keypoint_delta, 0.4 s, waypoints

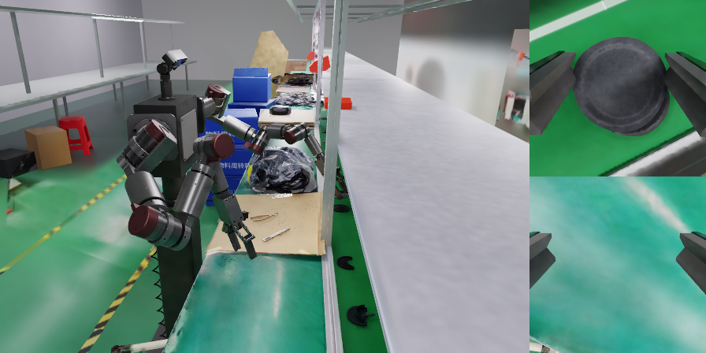R -57 628 1034, 32 95 -4, 53 -21 -83, 82. L 358 689 1644, 52 80 -31, -53 2 -85, 61. Camera 754, 0 34 94, 100 0 0

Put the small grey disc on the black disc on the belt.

R500500500500500500500500500 L499502490501501506493504497
